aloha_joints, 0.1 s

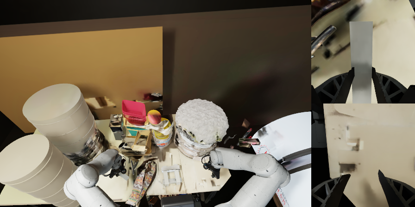R joints 44 -43 -85 -108 44 16 35, 340 -330 99, 0 0 -100, 100 -1 0, 50. L joints 147 49 -103 -93 -20 -13 -39, 401 329 103, 1 0 -100, -80 60 -1, 29. Camera -63 68 1275, 70 -4 -71, -9 -100 -3
[2.557, 0.853, -1.798, -1.628, -0.356, -0.218, -0.685, 0.35, 0.770, -0.756, -1.486, -1.878, 0.772, 0.277, 0.617, 0.61]

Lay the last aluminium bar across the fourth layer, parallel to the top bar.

[2.540, 0.906, -1.918, -1.773, -0.504, 0.031, -0.743, 0.00, 0.770, -0.756, -1.486, -1.878, 0.772, 0.277, 0.617, 0.61]
